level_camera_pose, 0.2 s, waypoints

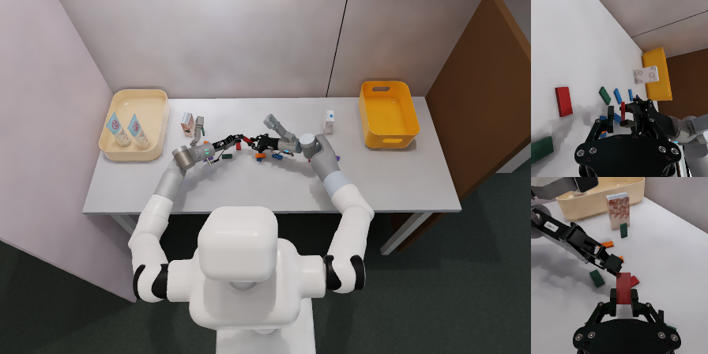R -65 1103 806, -86 35 36, 41 9 91, 19. L -120 1088 812, 75 30 59, 44 -89 -11, 26. Camera 1184, -1 87 50, 100 1 0
R484776451414535536541509591019 L470772453575530559544411489026

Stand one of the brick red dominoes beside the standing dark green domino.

R483775452414535536542509590000 L471772453575530558544411489026
